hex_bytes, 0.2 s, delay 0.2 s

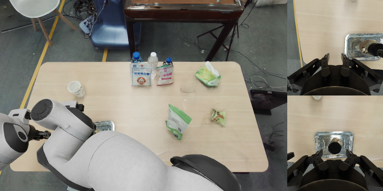R -299 747 137, 0 100 0, 100 0 7, 84. L -490 749 105, 0 100 0, 100 0 8, 44. Camera 895, -1 92 40, 100 1 0

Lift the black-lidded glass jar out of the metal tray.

7FD8048008008008000118008008008008008007BF
